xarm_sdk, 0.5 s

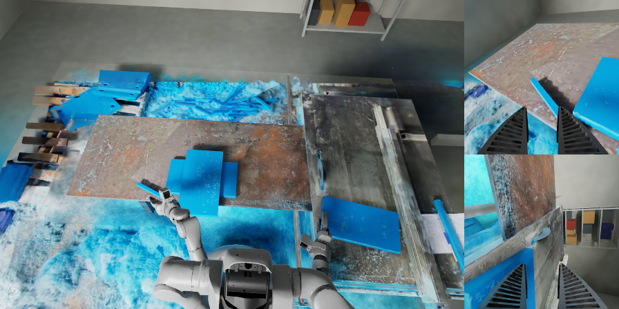R 364 -398 125, 90 -25 -35, 33 -9 94, 51. L 425 454 118, 54 59 -61, 58 -78 -24, 47. Camera -118 47 1459, 53 2 -85, 6 -100 1
right.set_servo_cartesian([363.9, -397.8, 124.8, 110.2, -0.2, 74.6])
right.set_gripper_position(360)
left.set_servo_cartesian([425.2, 454.3, 118.1, -158.2, -49.0, 19.6])
left.set_gripper_position(330)

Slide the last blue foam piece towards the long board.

right.set_servo_cartesian([351.7, -476.7, 115.6, 112.9, 0.0, 61.3])
right.set_gripper_position(362)
left.set_servo_cartesian([454.3, 473.6, 110.5, -170.6, -49.8, 44.5])
left.set_gripper_position(332)
